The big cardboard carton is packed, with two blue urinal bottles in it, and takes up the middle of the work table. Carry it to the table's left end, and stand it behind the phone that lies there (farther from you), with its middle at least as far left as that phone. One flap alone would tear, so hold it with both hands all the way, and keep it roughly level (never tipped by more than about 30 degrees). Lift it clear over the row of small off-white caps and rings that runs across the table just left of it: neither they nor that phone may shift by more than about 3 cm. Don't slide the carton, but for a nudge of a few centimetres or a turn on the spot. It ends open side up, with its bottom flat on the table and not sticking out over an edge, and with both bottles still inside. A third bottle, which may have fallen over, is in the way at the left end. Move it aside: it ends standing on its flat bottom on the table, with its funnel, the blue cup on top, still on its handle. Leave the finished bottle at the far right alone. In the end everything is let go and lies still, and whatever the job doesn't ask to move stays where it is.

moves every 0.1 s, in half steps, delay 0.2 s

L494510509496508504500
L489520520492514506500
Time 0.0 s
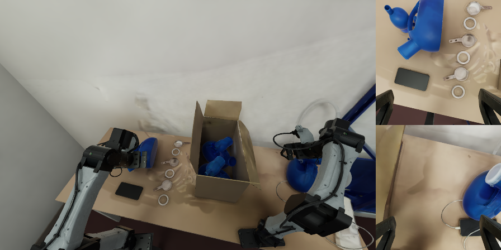C546 R617648339496590543600502507098 L435646333498588547600501503098

L472550543480534512500
L458574563471550516500
L444594571469568515500
L440602570469580509500
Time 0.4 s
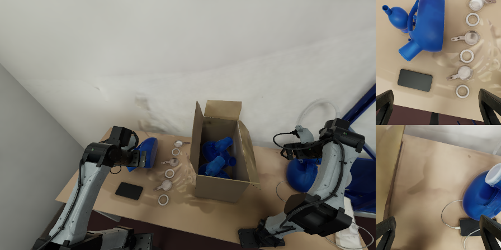C546 R617648339496590543600502507098 L431650336498591541600504497098

L432602559476588502500
L427604552480592495500
L423604539487592487500
L420606531493592482500
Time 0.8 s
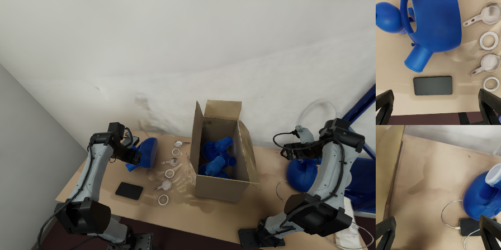C546 R617648339496590543600502507098 L418667347503597524594505467098

L439584519500578480495
L461564512504564482495
L492530506508546486500
L510510501505530489500
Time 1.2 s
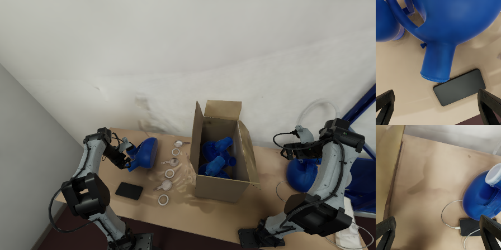C546 R617648339496590543600502507098 L402684352515598514578497437095

L517504497501518490500
L517504494498512490500
L514504494497508492500
L513506493497506492500
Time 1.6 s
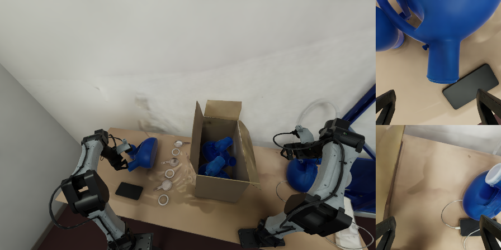C546 R617648339496590543600502507098 L400686353519597515568498427094

L513506493496504493500
L508506491496502493500
L507504493496500496500
L504502493
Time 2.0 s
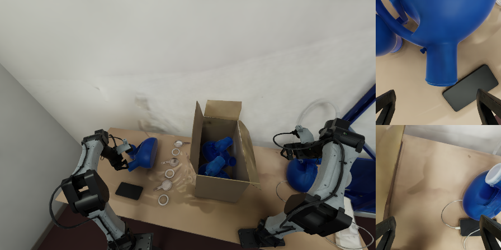C546 R617648339496590543600502507098 L401686353522596515566497425094

L501500496
hold
hold
hold
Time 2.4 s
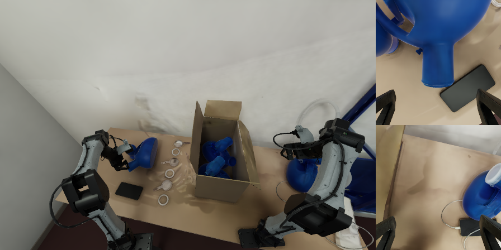C546 R617648339496590543600502507098 L402687353524596513565495424094

hold
L507524504
L516546510499498501500
L523572517
L526584531501498504500
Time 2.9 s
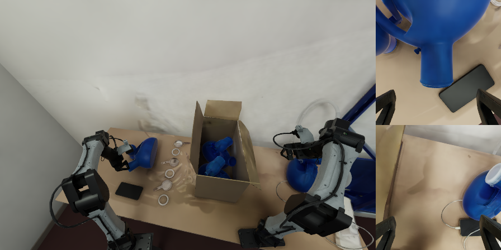C546 R617648339496590543600502507098 L403689352524596512565493425094

L516576532506498506494
L506560534507498507494
L495532528510496507493
L492516526510498507495
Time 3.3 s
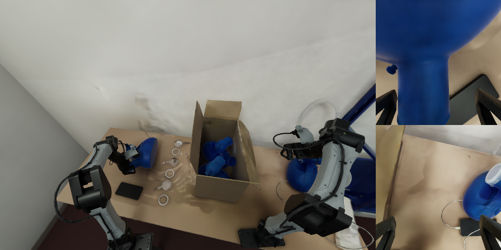C546 R617648339496590543600502507098 L408701352526596508564489424089

L492508520507498507490
L495506514503498506493
L495506511503498506489
L494506509501498504492
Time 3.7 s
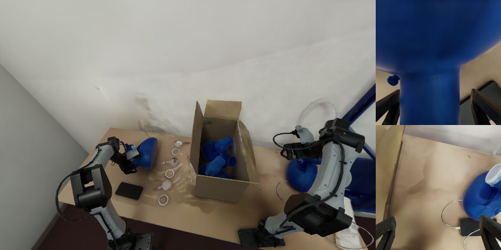C546 R617648339496590543600502507098 L408704354525596511565492425078

L493504510503498506487
L494504509501498504491
L496504507501500504460
L496504504500500503460
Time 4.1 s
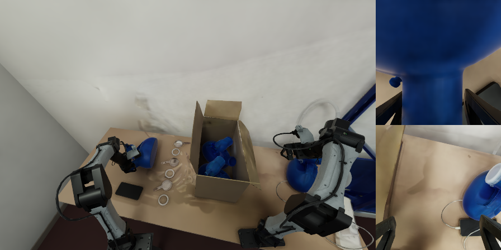C546 R617648339496590543600502507098 L408704355524596512566493425063

L497502503500500503460
L497502503500500503460
L497502503500500503460
L497480503
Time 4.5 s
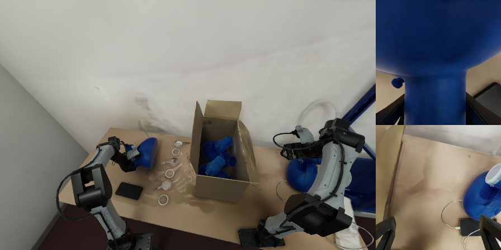C546 R617648339496590543600502507098 L408705355524596512566493425053

L497456503
L497434503
L499418501
L503430503504500496490
L506450500506500494490
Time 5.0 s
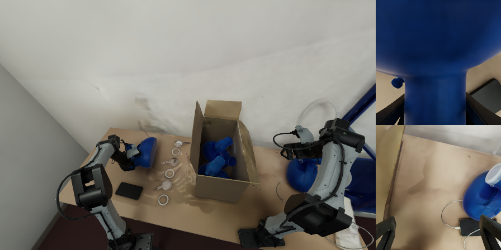C546 R617648339496590543600502507098 L407701355521597510566493425053

L508466497506500494490
L507470498506500494490
L506470503508500494490
L507470504508500494490
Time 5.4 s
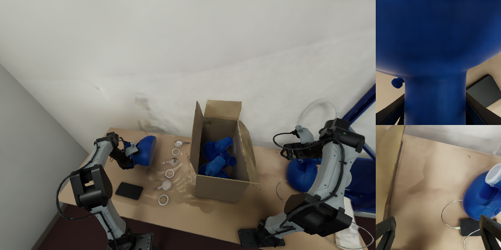C546 R617648339496590543600502507098 L406697355520598508566493425053

L506470506510502496490
L507470507510502496490
L506472508510502496490
L504478507508502497490
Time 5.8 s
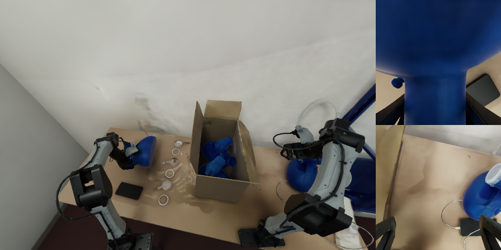C546 R617648339496590543600502507098 L407697355521597508566492425053

L503490506
hold
L499504501
L497504500
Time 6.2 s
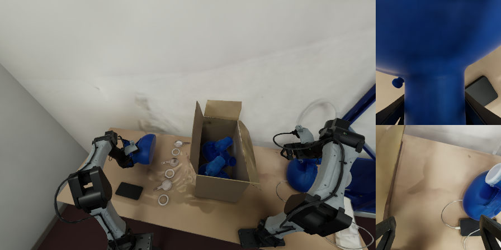C546 R617648339496590543600502507098 L408693356523597512566494425052

L497504500
L497504500
L497504500
L497504500
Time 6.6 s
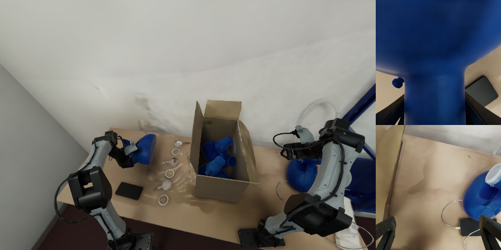C546 R617648339496590543600502507098 L408693356523597512565494424052

L497504500
L497504500
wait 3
L489494492497496509490
L476484482496494516490
L441470460492486537490
L410456438489480557490
L386440420487474574490
L373438407484470582490
L367452399479466585490
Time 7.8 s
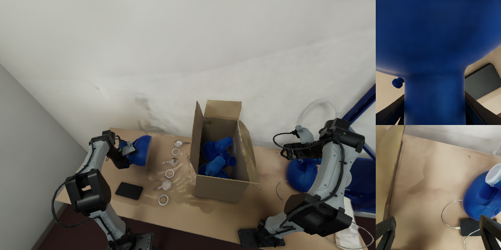C546 R617648339496590543600502507098 L400689352507599511569503427052

L364464396476464588490
L360472397476464591490
L357472403479466594490
L354474409484466596490
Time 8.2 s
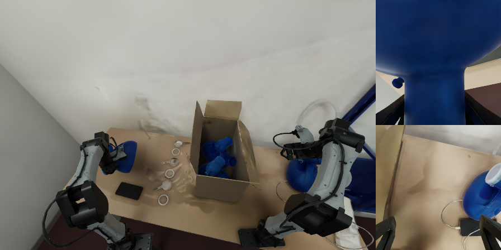C546 R617648339496590543600502507098 L383682338470596502572524435052

L352474414487466599490
L353478419489468603490
L353478421489468606490
L372482434491472598490
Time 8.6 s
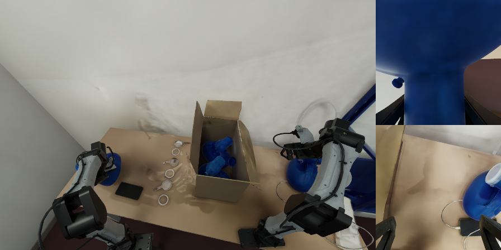C546 R617648339496590543600502507098 L365684323439578486568543441052

L389486442490474588490
L425502463494480567490
L452518481498484551490
L472526495501488537490
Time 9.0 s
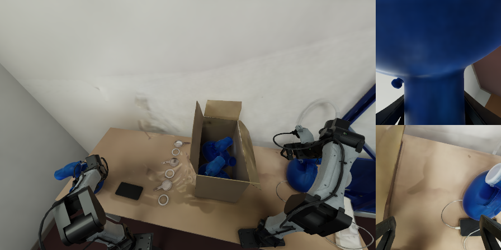C546 R617648339496590543600502507098 L348689312417550475554562443052

L484532493500490525490
L491522489499490518490
L498516484496490513490
L501512482494492509490
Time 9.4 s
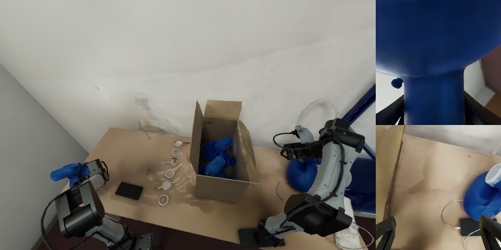C546 R617648339496590543600502507098 L343693313411538474546570446052

L504512482494492509490
L504512482493492507490
L504510482494492506490
L504510482494492506540
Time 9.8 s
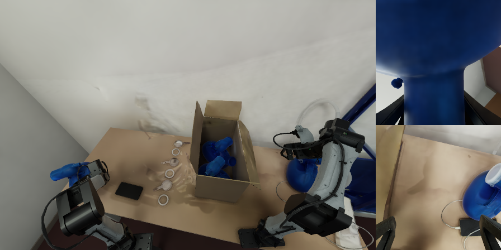C546 R617648339496590543600502507098 L342693313411537474545572446052

L505508483494494503540
L504508487496496501532
L501498496
L499494499
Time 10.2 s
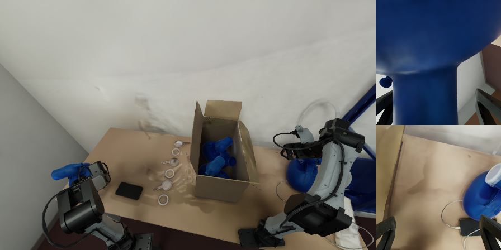C546 R617648339496590543600502507098 L343695311411534471545571446090

L500496500
hold
hold
hold
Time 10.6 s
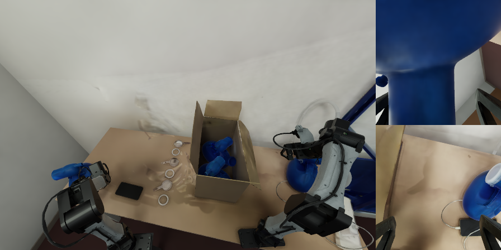C546 R617648339496590543600502507098 L343695311411534470545571446091

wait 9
L511492505
L523484508
L553468518
L578452529
L591438544506500503500
L595434543509500503500
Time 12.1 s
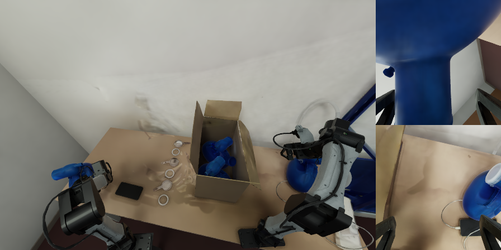C546 R617648339496590543600502507098 L348693313410534472544572446091

L591434555523504503500
L586434572534508502500
L587434582542514499493
L590434591548516496493
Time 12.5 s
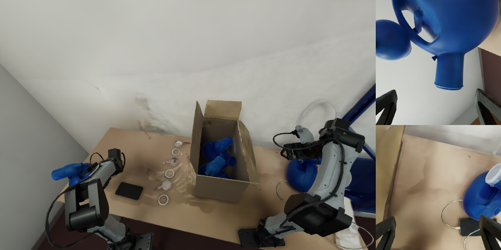C546 R617648339496590543600502507098 L362682327408536483540579454091

L600438586551518491493
L607434585552520487500
L616432573551520482494
L620430566552522478500
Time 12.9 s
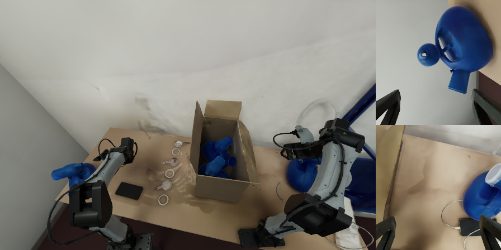C546 R617648339496590543600502507098 L378670343407538505535590474082

L625428552552522475494
L628426543551522471500
L631418529550520468495
L632414519549520464500
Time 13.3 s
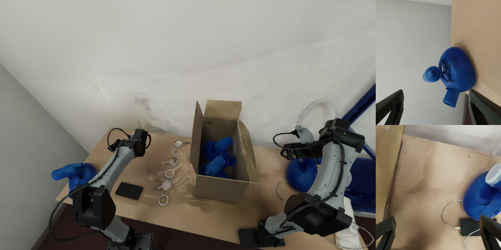C546 R617648339496590543600502507098 L398658356414541529541591494074

L630416504546520461495
L630420493543522458500
R492500511 L626422480540522456494
R482500521500502500500 L623420471538522453500
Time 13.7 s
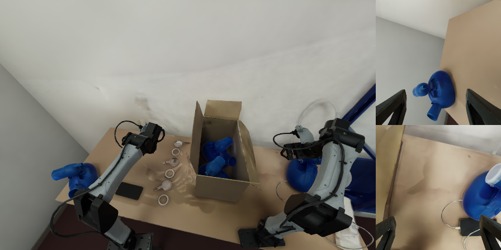C546 R617648339496590543600502507098 L421645361427543552557582511068

R457500550499506501500 L620420460533522449495
R437500573500512500500 L615422453532522447500
R424496593503516500500 L608426440526522444495
R422488600507522501500 L601430431520522445500
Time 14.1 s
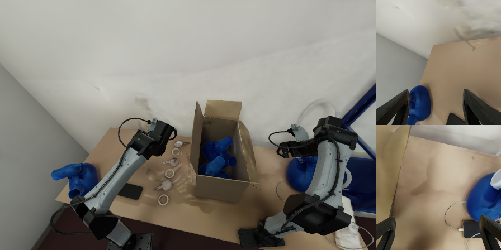C546 R611649343494591542600502508098 L443631358446545572576562518062

R432482607511526500495 L602438426518524442494
R438482613511528500495 L602446424515526439495
R441486615513528501495 L614462426510528435493
R438488618513526501500 L622468432509530431500
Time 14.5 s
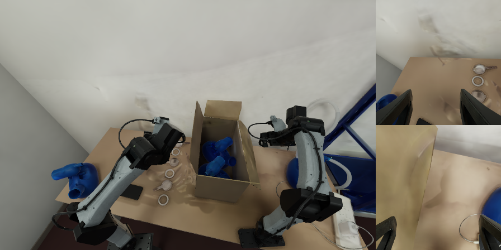C546 R596649358495591542600503505095 L462619348472545585593535513055

R431494608513524504500 L629474430506530428494
R425494603514522503500 L633474429505532424500
R439496577513518504500 L608480443501526436500
R457494559511516503500 L583484458496520449500
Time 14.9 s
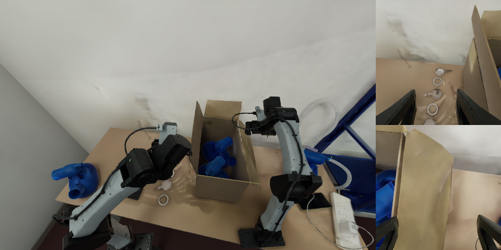C546 R582650375497589545600505498092 L481613335502545590600502497046

R484490534510514501500 L551488479498510467500
R499486521508510500500 L530494490498506482500
R504486515507508498500 L518498493498504490500
R503486514507504498500 L513498496499504496500
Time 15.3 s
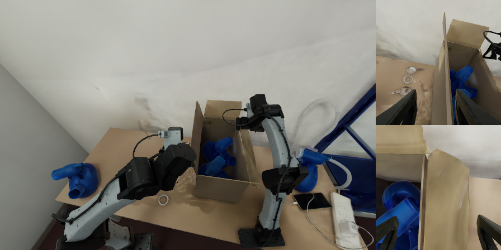C546 R575651383497588547600507493092 L492611329520542589597479488046

R503490511506504497500 L510500496497504497500
R502496510 L510500496
R502496510 L508498497
R500496508 L506498497
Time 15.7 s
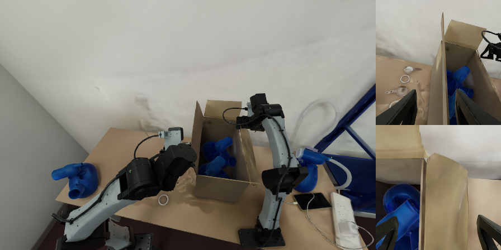C546 R575650384498588548599507491092 L493611329521542588597477488046

R499496507 L504498499
R499496504 L503502500
R499496504 L503504500
L501506501
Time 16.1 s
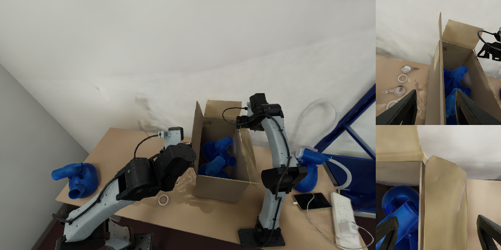C546 R575650384499587549599506490092 L494610328523542588596475487046

L501506501
L501506501
hold
hold
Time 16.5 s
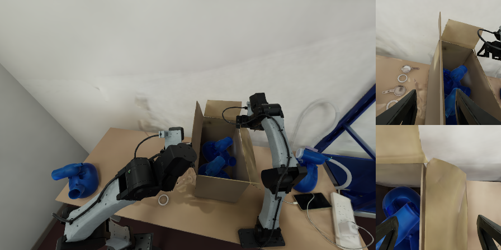C546 R575649385500587550599506490092 L494610328523542588596476487046

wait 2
R501514499 L504512501
R501528499 L508526500
R504546496 L516546501
R506540494 L517552500
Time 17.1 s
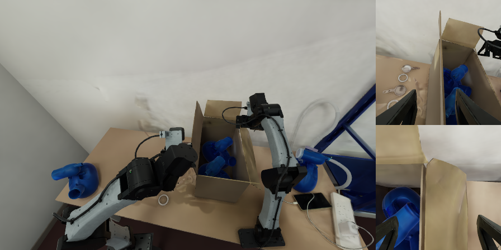C546 R575651385500587549599506490092 L495612328522543588596477487046

R507520496513500501500 L513542498506500491500
R506508500517500500500 L508530500507498487500
R507502501517500500500 L504518501508498486500
R506502503514500500500 L503510503508498486500
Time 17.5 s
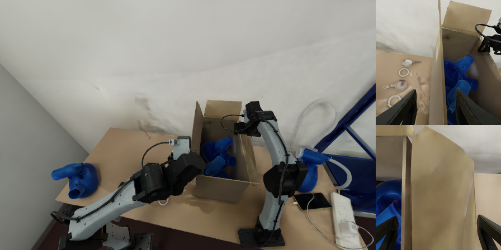C546 R575664384500590543599505490092 L498624328521546586597482486046

R516492501513500501500 L496500504507498487500
R521482498511500500500 L487490504507496490500
R523474491510500501500 L480484506507498490500
R525472483510502501500 L475486509506502491500
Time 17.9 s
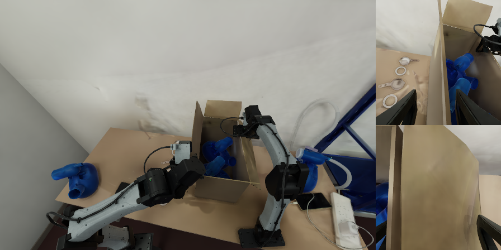C546 R575669385500589546599505490092 L499629328522545586597479486046

R528474471507506504500 L471488516504508496500
R528478466506508506500 L466488526504512499500
R532480456503514508500 L467488537504520499500
R536484449503520511500 L457490547506524503500
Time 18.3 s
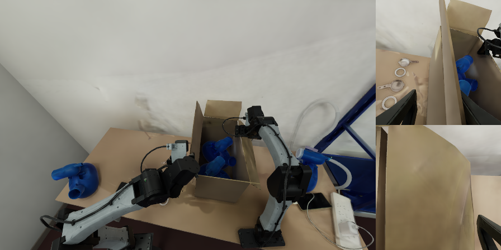C546 R578668384501588547599506488092 L496628329525544586596477484045

R539484434499528513500 L453490560509526506500
R547484426496536513500 L454490564509528508500
R551484421493542513500 L464492566509528508500
R554484416492544511500 L466492567509528508500
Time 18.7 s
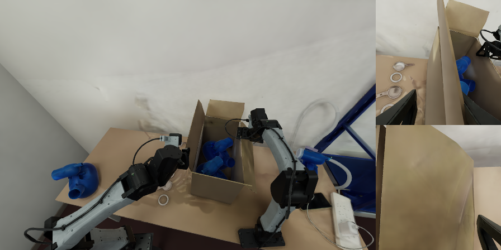C546 R579668379498588547597513482092 L492627336536544582593475472046

R551484410490546513500 L468494567510526510500
R548486407489548511500 L471494573510522510500
R545486405486550512500 L474496578509520511500
R540488402485550510500 L473494582509516511500
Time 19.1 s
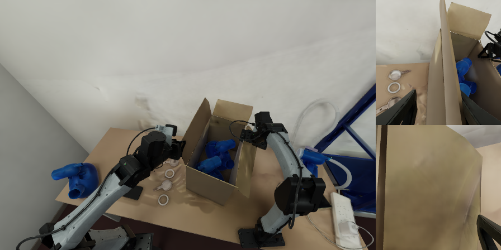C546 R581668371497590543592520465092 L488626346549543576587476457046

R534490399483550512500 L474494584511514511500
R530492395482550510500 L476496582511512511500
R524494392479550510500 L477496584510510510500
R520496391478550512500 L479496588510508510500
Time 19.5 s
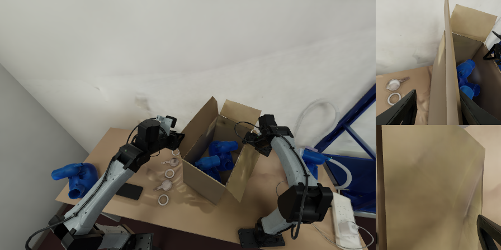C546 R582667362498592540581525447092 L487626356557543570582479446046

R514498388478550512500 L481496588510506510500
R508502385478552512500 L483496587511506508500
R503502385476552510500 L486496586511506508500
R497504385476552510500 L488498586511504508500
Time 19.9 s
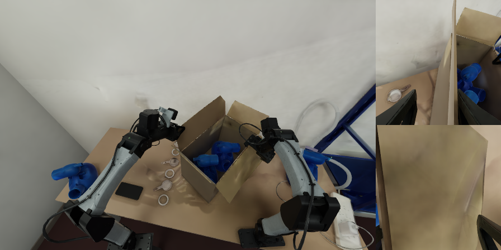C546 R582666353497593536567528431092 L488625367562543565577481439046

R491506386476550510500 L491500586510502510500
R488510386476550510500 L494500584510500510500
R490512390475544509500 L494504575509498508500
R493514395473540507500 L490506568507496507500
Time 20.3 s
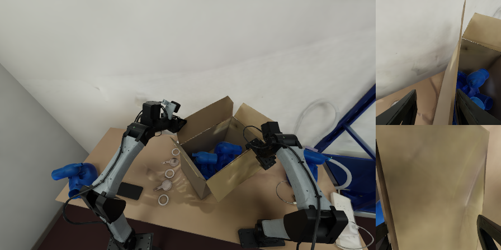C546 R579664345497594534549531418092 L491624377566542562573485433046

R499516407473532505500 L484510557504494507500
R502518412476524502500 L481510548504492507500
R506520419476518499500 L477512541504492507500
R510520423475512498500 L474512536506490506500
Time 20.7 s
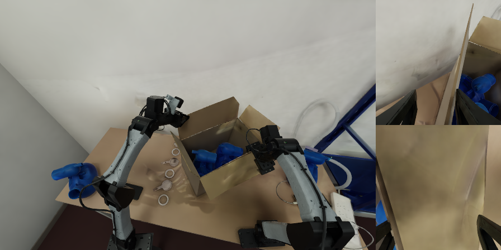C546 R576663340496594534533533412092 L494623383568542560570487430046

R512520428473508496500 L472512534504490504500
R513520429474506495500 L472514534503488506500
R513520429474506495500 L472514534504488504500
R513520429474506495500 L472514534504488504500
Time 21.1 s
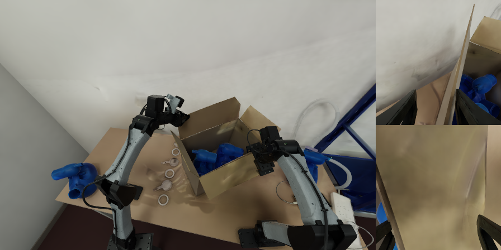C546 R575663339496594534529534411092 L494623383568542560570487429046

R512520431474504495500 L472514534504488504500
R510520435474504495500 L472514532503488506500
R510520440473502496500 L474514530501488504500
R511520446474502495500 L474516527500488506500
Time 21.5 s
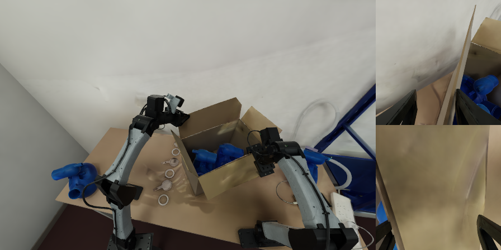C546 R575663338496594535528534411092 L494622384569541560569488429046

R511520449474502495500 L474516527500488506500
R511520449474502495500 L474516527500488506500
R511520449474502495500 L474516527499486504500
R511520449474502495500 L474514527499486504500
R511520449474502495500 L474516527499486504500
R511520449474502495500 L474516527499486504500
R511520449474502495500 L474516527499486504500
R511520449474502495500 L474516527499486504500
R511520449474502495500 L474516527499486504500
R500500500500500500500 L500500500500500500500
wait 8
R503510489494500500500 L493506507500496500500
R505520480490502499500 L489510511500494503500
R505524466483502497500 L485514519500492503500
R508526452476504496500 L479516524499488504500
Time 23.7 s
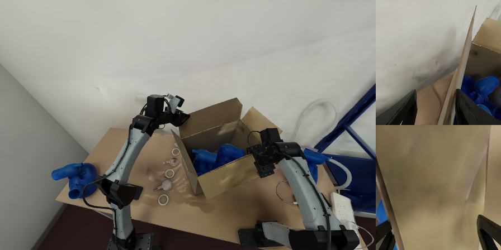C546 R575663337496594535529535411092 L494622384569541560569489428046

R505528438472508495500 L479518533500486503500
R503530425470510493500 L478518540501486501500
R497528417470514493500 L484518545503486500500
R497528411469516495500 L488518547503486500500
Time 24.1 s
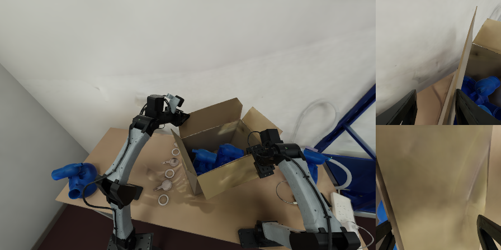C546 R574663337496593536528536411092 L494622385569540560569489428046

R496528412469516495500 L491518544503486500500
R499528415469516495500 L491518541500486500500
R506528422469514492500 L489518534499486501500
R509528428467512493500 L489520528497488503500
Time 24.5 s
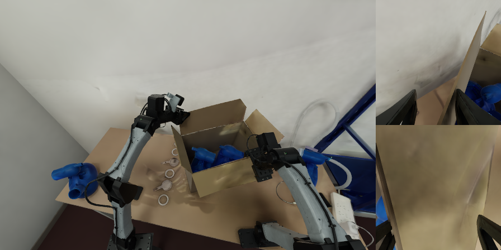C546 R571663332498593537523536410092 L495622389570537562569490428046

R512524453474506495500 L493516513496492501500
R514520472483502495500 L499512501497496500500
R513516484489500497500 L506510494496498499500
R507512496494500497500 L511508489496502499500
